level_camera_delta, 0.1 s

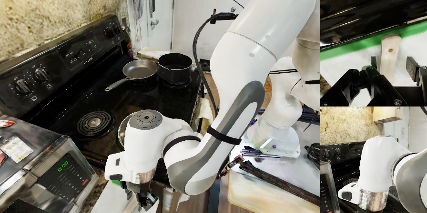R -83 581 141, -16 96 -22, 79 -1 -61, 49. Camera 608, 0 70 71, 100 0 0

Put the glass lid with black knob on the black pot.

R500493500500500500499
